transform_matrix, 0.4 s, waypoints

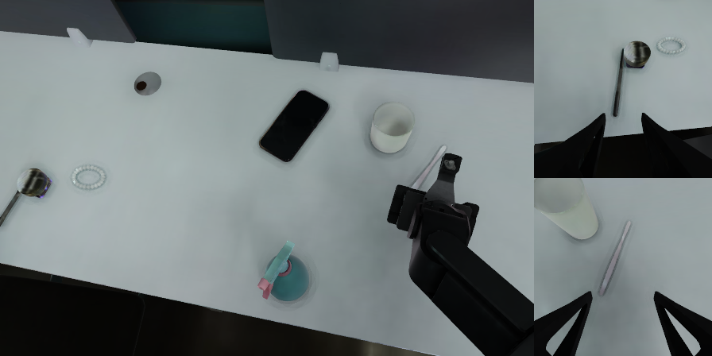R 601 -295 73, 53 -11 -84, -20 -98 0, 86. L 460 583 75, 64 -11 -76, -16 -99 1, 51. Camera 326 -126 830, 37 16 -92, 13 -98 -12
right matrix: 0.823 -0.203 0.530 0.601 -0.169 -0.979 -0.112 -0.295 0.542 0.003 -0.840 0.073; gripper: 0.086
left matrix: 0.748 -0.157 0.645 0.460 -0.114 -0.988 -0.108 0.583 0.654 0.007 -0.757 0.075; gripper: 0.051

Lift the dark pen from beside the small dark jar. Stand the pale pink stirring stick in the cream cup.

right matrix: 0.816 -0.204 0.541 0.602 -0.170 -0.979 -0.114 -0.294 0.553 0.001 -0.833 0.074; gripper: 0.087
left matrix: 0.759 -0.166 0.630 0.460 -0.124 -0.986 -0.110 0.582 0.640 0.005 -0.769 0.069; gripper: 0.050
